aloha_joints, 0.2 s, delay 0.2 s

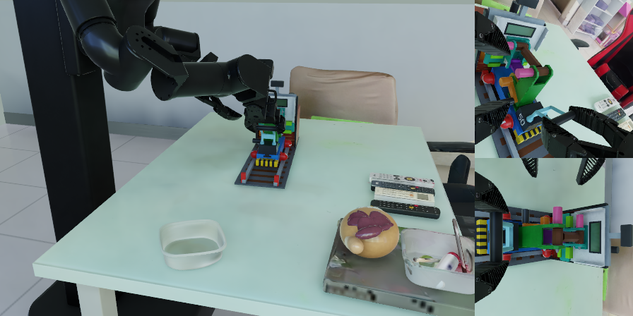R joints -43 -24 72 -89 -22 26 36, 373 139 140, -4 77 -64, 100 6 0, 64. L joints 27 28 -34 -144 15 68 64, 273 209 180, 75 36 -56, -7 -79 -61, 63. Camera 648 -1114 556, -26 89 -37, 96 28 0
[0.478, 0.482, -0.590, -2.520, 0.261, 1.181, 1.109, 0.60, -0.753, -0.412, 1.253, -1.560, -0.376, 0.458, 0.633, 0.61]

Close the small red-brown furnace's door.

[0.604, 0.676, -0.247, -2.899, 0.431, 1.324, 0.837, 0.63, -0.753, -0.412, 1.253, -1.560, -0.376, 0.458, 0.633, 0.22]
